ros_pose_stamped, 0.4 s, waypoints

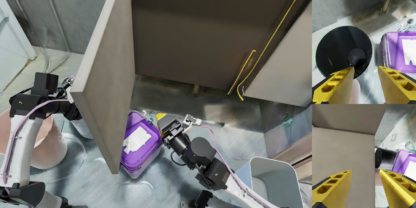R 231 -96 422, 82 57 3, 12 -13 -98, 61. L 346 210 347, 49 -39 -78, -64 -76 -3, 50. Camera -111 -30 1010, 57 -8 -82, -5 -100 6
right_pose: {position: {x: 0.2308, y: -0.0963, z: 0.4219}, orientation: {x: -0.644, y: 0.269, z: -0.386, w: 0.603}}
right_gripper: {position: 0.0610}
left_pose: {position: {x: 0.3459, y: 0.2103, z: 0.3466}, orientation: {x: 0.884, y: -0.327, z: 0.318, w: 0.103}}
left_gripper: {position: 0.0497}

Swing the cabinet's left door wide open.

right_pose: {position: {x: 0.2334, y: -0.0966, z: 0.4073}, orientation: {x: -0.655, y: 0.275, z: -0.384, w: 0.590}}
right_gripper: {position: 0.0600}
left_gripper: {position: 0.0502}
